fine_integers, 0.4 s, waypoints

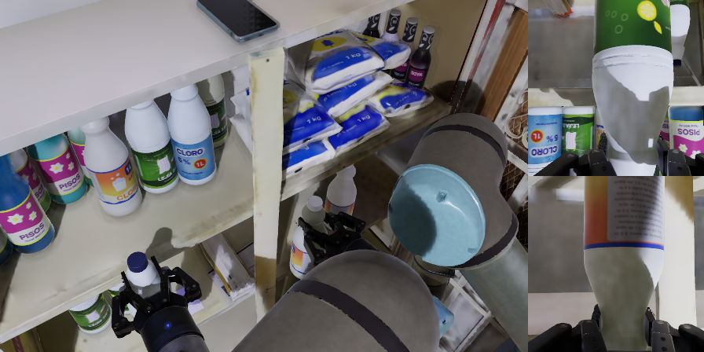R 457 49 -57, 99 10 -7, -10 100 0, 43. L 460 402 44, 98 -3 -17, 3 100 0, 48. Camera 20 443 712, 57 -36 -74, -54 -84 0
45653,4943,-5679,-779,16420,800,4259,45990,40179,4360,298,17429,-245,4798

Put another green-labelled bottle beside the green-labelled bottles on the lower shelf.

50771,-2379,-11332,1163,16418,-989,395,49147,42212,-7900,89,17447,-3,936
